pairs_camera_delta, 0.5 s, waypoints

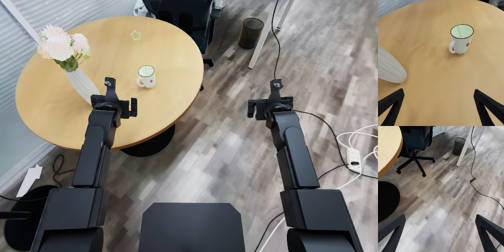R 286 -92 640, 8 -47 88, 99 -7 -12, 99. L -262 -99 635, -10 -49 87, 99 6 15, 99. Base. Camera 670, 1 -48 -88

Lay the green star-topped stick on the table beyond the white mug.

R: position x=+0 y=+0 z=+0 | L: position x=+0 y=+0 z=+0 grip=-1 | base forward=+25 left=-3 turn_left=-2.7
